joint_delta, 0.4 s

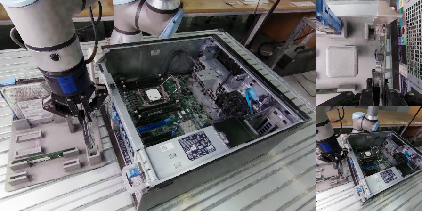R joints 40 -84 115 -118 -85 -47, 417 -253 104, 0 11 -99, 5 99 11, 16. Camera 723 -266 494, -55 38 -74, 42 89 16

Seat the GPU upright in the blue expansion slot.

R508420371707501462484
